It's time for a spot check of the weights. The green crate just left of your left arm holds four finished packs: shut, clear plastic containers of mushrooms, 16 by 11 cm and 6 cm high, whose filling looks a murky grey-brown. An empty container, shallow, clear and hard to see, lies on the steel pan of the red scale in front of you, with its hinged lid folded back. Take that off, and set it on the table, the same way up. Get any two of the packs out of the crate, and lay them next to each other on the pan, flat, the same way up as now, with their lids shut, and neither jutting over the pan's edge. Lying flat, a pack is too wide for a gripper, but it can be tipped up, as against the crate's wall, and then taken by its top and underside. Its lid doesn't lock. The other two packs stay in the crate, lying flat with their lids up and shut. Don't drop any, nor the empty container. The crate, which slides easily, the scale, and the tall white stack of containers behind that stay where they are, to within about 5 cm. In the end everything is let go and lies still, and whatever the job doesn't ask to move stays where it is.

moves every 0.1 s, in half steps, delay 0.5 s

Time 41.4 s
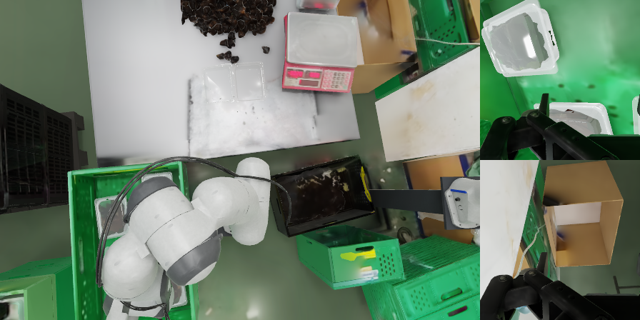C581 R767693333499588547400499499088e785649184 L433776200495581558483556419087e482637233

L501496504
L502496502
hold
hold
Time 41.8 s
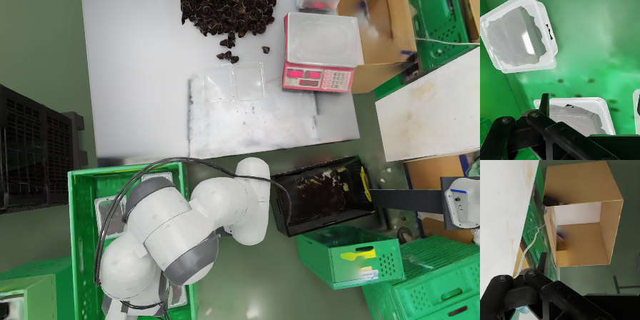C581 R767693333499588547400499499088e785649184 L431777200493581558480556420087e481637233

hold
L506502513500498498500
L512506524501496496500
L526514558502492488500
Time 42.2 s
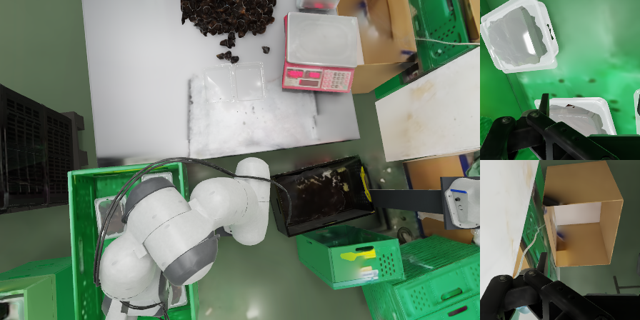C581 R767693333499588547400499499088e785649184 L431777201494581559480557420087e481638232

L539522588505486483500
L549528614506482479500
L553530623504480476500
L557530626502478476500
L559528624501476474500
L554532607500478478500
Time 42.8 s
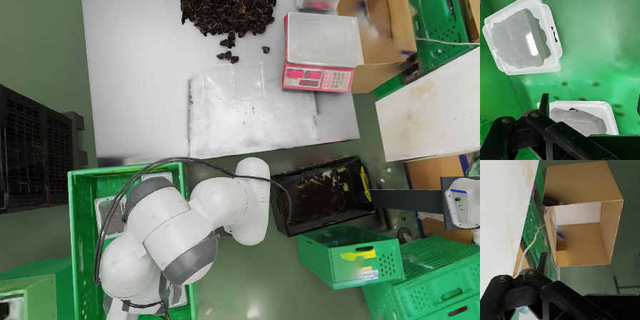C581 R767693333499588547400499499088e785649184 L433778204495580560482559421087e481637233

L547536592499482482500
L532544559496486487500
L520554534496490491500
L512552524493494493500
